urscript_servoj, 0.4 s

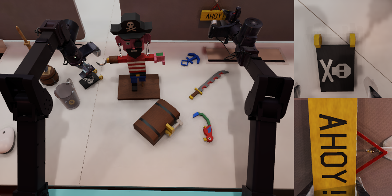R joints -7 151 131 22 -21 -91, 738 -331 178, 97 26 -2, 1 2 100, 41. L joints -2 141 139 -77 6 45, 512 263 65, 12 -13 -98, -74 -68 -1, 73. Camera -21 -14 690, 54 2 -84, 2 -100 -1
servoj([-0.1306, 2.6309, 2.2808, 0.3838, -0.3748, -1.5844]) # right
rq_move(135) # right
servoj([-0.0376, 2.4613, 2.4236, -1.3504, 0.1133, 0.7839]) # left
rq_move(43) # left

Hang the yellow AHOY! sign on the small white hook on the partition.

servoj([-0.1280, 2.6820, 2.3863, 0.3312, -0.3728, -1.5844]) # right
rq_move(255) # right
rq_move(42) # left
